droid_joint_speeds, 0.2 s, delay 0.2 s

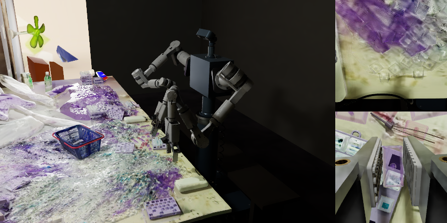R joints -26 103 28 -93 32 105 90, 339 16 62, 41 6 -91, 13 -99 0, 16. L joints 44 93 -99 -108 -22 149 -29, 371 427 110, -1 -1 -100, 0 -100 1, 81. Camera 848 1679 841, -32 -88 -34, -94 34 0

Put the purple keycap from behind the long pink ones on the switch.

[-0.02, 0.16, 0.03, 0.11, -0.06, 0.19, 0.31, 0.82, 0.00, 0.00, 0.00, 0.00, 0.00, 0.00, 0.00, 0.00]
